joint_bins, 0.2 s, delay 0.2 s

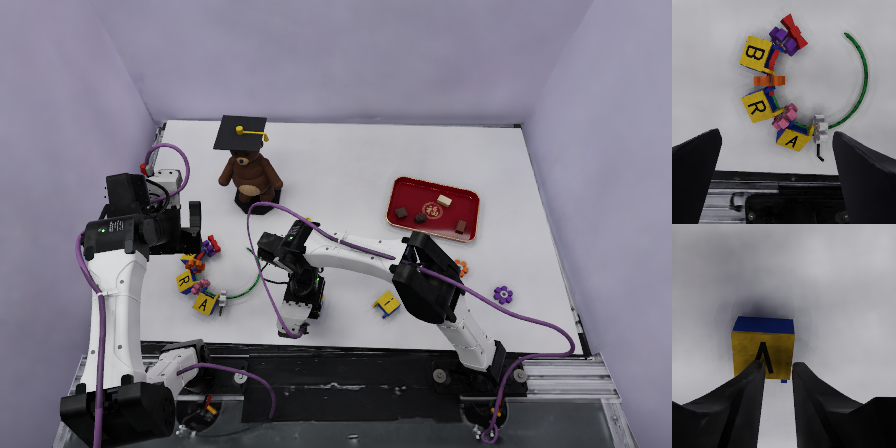R joints 64 126 103 -71 -17 -107, 164 76 41, -29 6 -96, 16 99 1, 18. L joints 11 60 65 -60 7 9, 232 335 207, 58 0 -82, 0 -100 0, 82. Camera -172 12 949, 52 0 -86, -1 -100 0

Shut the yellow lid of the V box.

128 127 131 125 134 168 117 124 162 179 114 142 138 154
